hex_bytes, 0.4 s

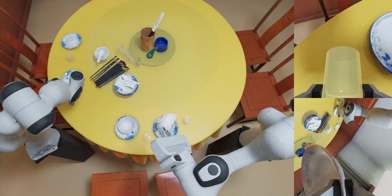R 59 738 170, -43 11 89, -65 -73 -22, 4. L -516 1207 535, -36 93 -1, 15 7 99, 45. Camera 1264, -1 92 39, 100 1 0

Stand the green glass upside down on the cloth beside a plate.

8017FC80080A7FE801FFF8357DB79D8374508BA7FA
